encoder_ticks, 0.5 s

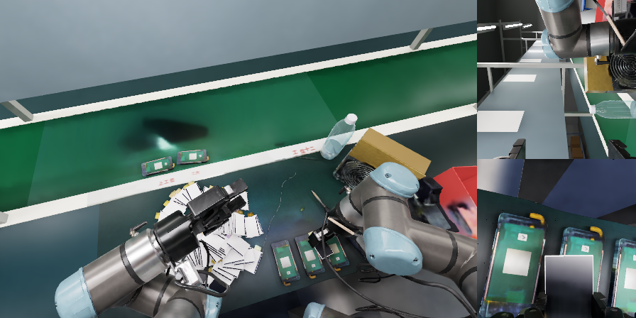R joints 55 -106 144 -114 -82 -45, 278 -234 57, -13 26 -96, -15 95 28, 44. L joints 58 -78 143 -245 -128 -90, 374 -26 333, 33 -94 -1, 0 1 -100, 78. Camera 224 23 735, 48 -13 -87, -26 -97 0
2676,848,3690,752,1116,1535,44,2705,1159,3676,-739,589,1025,78

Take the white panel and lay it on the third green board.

2644,769,3801,549,1022,1637,34,2705,1159,3676,-739,589,1025,78
